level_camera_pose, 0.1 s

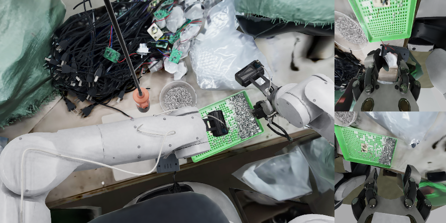R 266 891 167, -10 98 15, 81 -1 58, 74. L 42 944 69, 0 100 0, 27 0 -96, 41. Camera 1054, 0 99 16, 100 0 0
R566723292490598515581499558074 L511736267500600500527500404041

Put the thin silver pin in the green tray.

R573717295486597520581500558088 L519737270500600500527500404035
